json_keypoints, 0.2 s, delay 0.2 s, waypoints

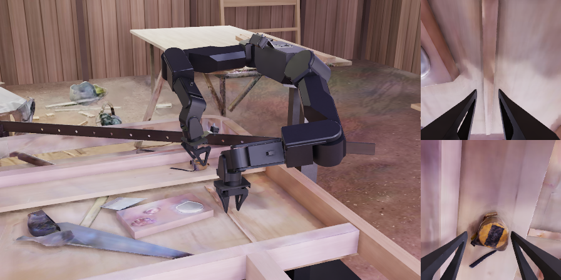R 342 20 65, -22 -4 -97, -16 99 -1, 76. L 351 367 32, -1 -1 -100, -100 -2 1, 38. Camera 911 1683 785, -33 -88 -34, -94 35 0
{"right": {"points": [368.3, 25.7, 182.0, 349.1, -27.2, 65.5, 334.1, 68.1, 64.7]}, "left": {"points": [352.0, 368.4, 152.2, 321.9, 366.9, 32.5, 380.1, 367.8, 32.0]}}

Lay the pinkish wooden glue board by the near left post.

{"right": {"points": [372.1, 12.4, 292.4, 355.7, -40.4, 175.3, 339.2, 55.6, 174.9]}, "left": {"points": [390.3, 352.6, 192.2, 359.4, 359.5, 72.7, 417.7, 347.4, 71.8]}}
